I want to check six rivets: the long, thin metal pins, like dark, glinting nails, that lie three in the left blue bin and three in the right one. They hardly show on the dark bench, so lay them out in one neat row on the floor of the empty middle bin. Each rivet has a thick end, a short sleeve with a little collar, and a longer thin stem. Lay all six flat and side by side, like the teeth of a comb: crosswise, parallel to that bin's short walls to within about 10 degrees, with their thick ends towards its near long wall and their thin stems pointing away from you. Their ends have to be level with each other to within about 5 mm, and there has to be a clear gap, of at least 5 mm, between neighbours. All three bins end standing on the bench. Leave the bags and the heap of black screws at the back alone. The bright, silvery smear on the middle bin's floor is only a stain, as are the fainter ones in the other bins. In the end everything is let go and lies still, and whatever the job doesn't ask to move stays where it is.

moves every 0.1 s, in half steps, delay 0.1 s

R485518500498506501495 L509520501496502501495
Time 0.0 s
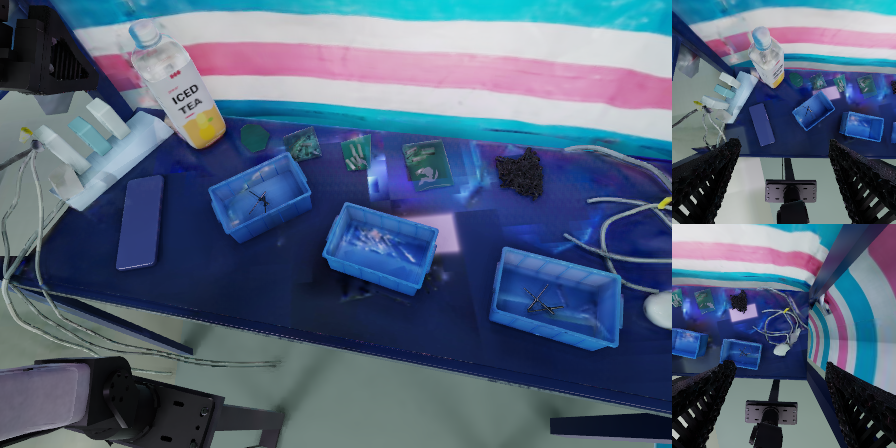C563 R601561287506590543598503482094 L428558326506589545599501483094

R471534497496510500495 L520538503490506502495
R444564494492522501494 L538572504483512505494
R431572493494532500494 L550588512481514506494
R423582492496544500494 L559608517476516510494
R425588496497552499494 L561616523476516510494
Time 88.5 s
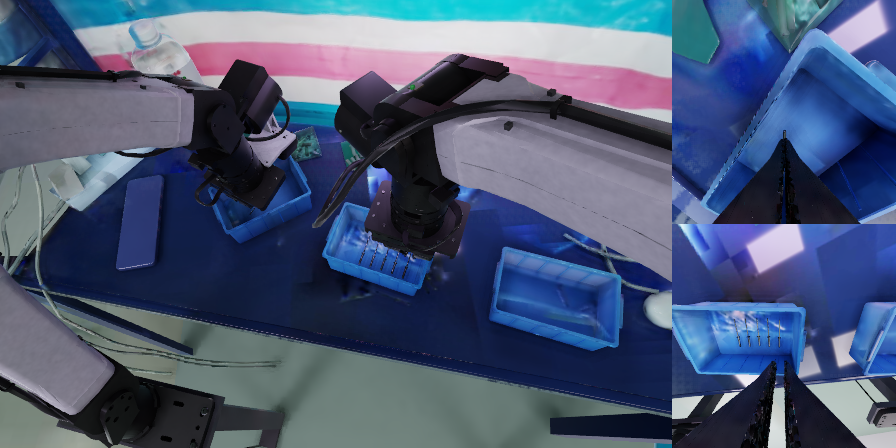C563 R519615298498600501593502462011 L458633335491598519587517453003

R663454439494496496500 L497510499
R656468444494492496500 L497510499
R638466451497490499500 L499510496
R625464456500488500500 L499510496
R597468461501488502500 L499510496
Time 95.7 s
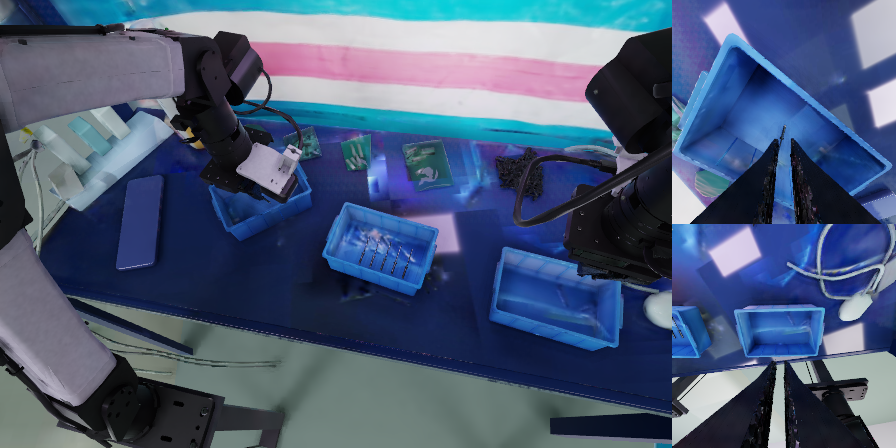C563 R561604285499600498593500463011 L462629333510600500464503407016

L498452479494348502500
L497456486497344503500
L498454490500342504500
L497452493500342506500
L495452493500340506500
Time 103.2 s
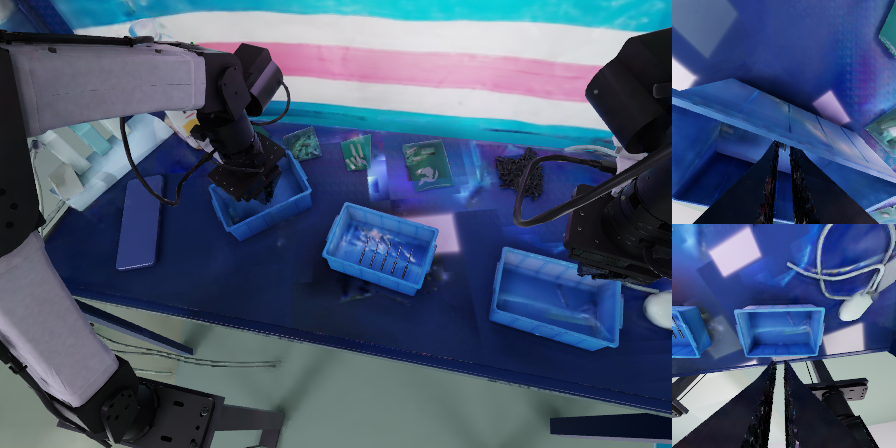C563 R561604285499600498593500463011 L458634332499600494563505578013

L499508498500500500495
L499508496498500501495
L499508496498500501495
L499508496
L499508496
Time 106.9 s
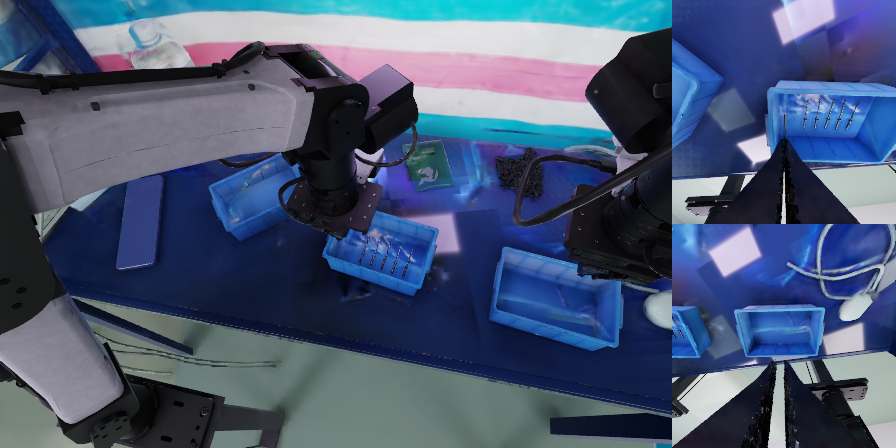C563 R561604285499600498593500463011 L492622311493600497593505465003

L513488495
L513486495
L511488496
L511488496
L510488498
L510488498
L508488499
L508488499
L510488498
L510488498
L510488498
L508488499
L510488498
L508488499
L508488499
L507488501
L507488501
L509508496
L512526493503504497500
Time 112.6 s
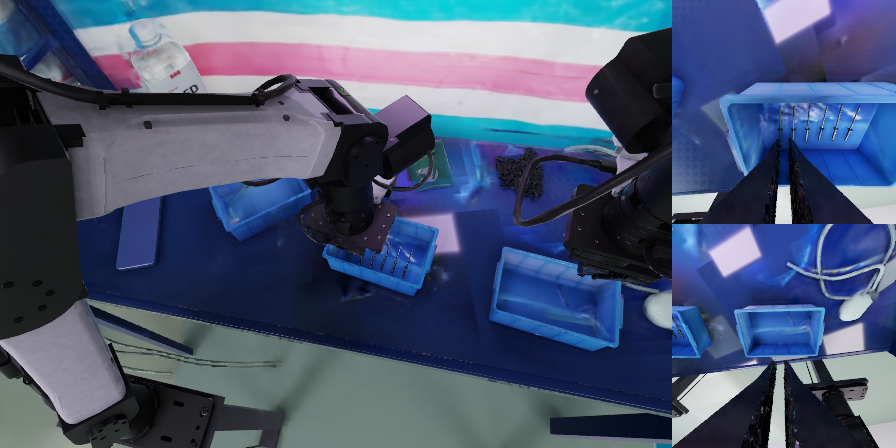C563 R561604285499600498593500463011 L498627308495600499592504462011

L523392433
L511420442498498505500
L492444464496494506500
L486454482497494503500
L486462493
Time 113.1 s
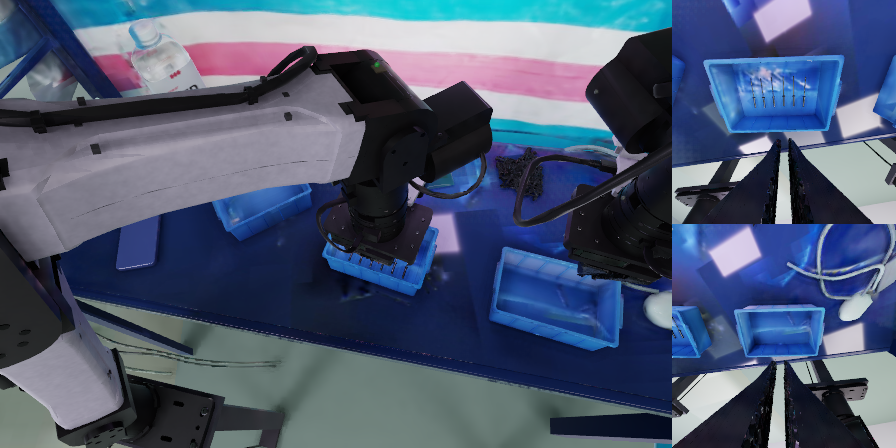C563 R561604285499600498593500463011 L505615299494600499592505460011

L489464494
L491464495
L492464497
L492464497
L494464496
L495464498
L493464499
L495464498
L495464498
L495464498
L495464498
L495464498
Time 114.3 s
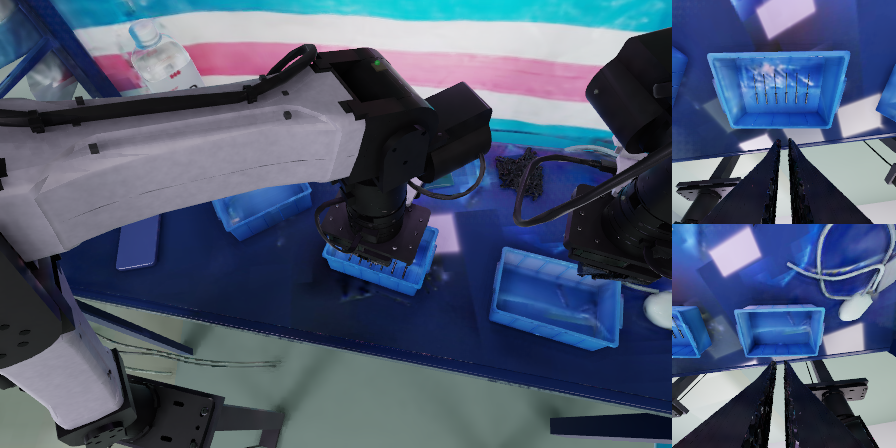C563 R561604285499600498593500463011 L504614299493600498592506461011

L495468498
L494476496
L495482498
L497490499
L500492500
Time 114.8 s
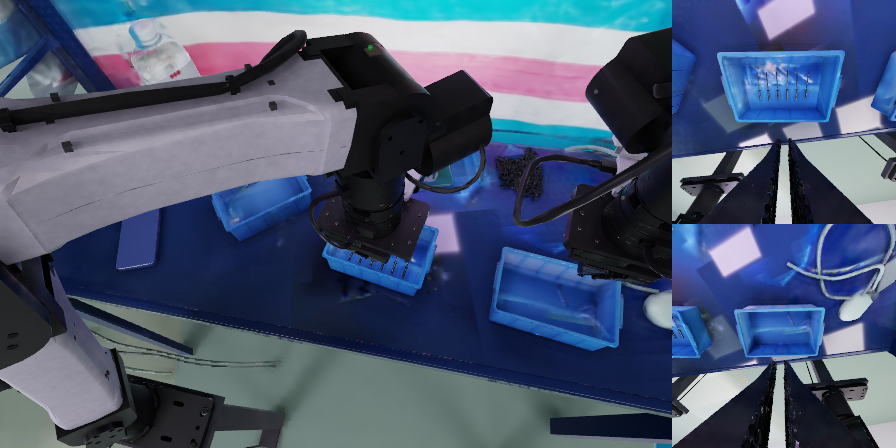C563 R561604285499600498593500463011 L503611298493600498592506461011

L500492500
L500492500
L500492500
L500492500
L500492500
L500492500
L502494499
L501496497
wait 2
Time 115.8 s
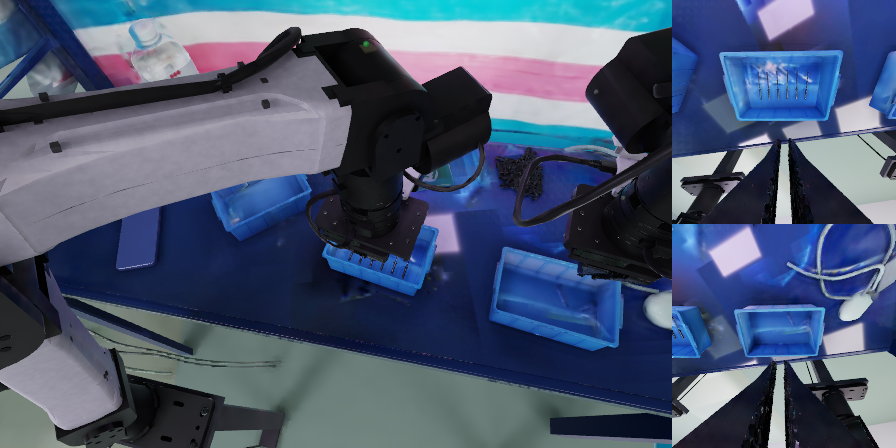C563 R561604285499600498593500463011 L503610298494600499592505461011

hold
hold
hold
hold
hold
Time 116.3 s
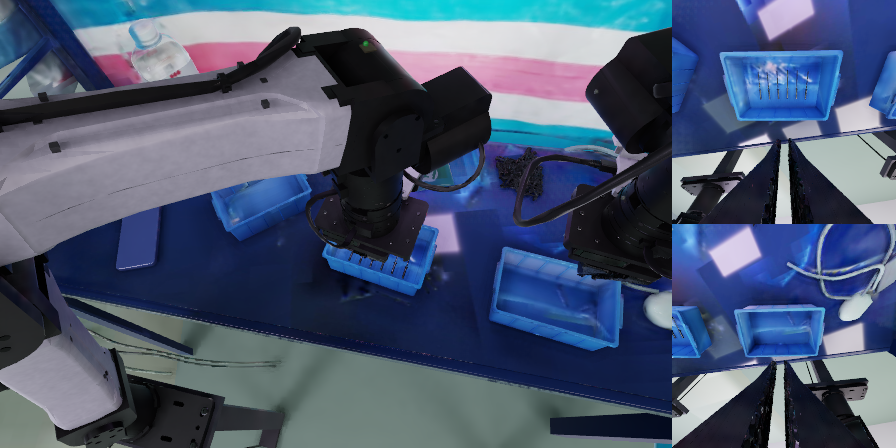C563 R561604285499600498593500463011 L503610298494600499592505461011

done
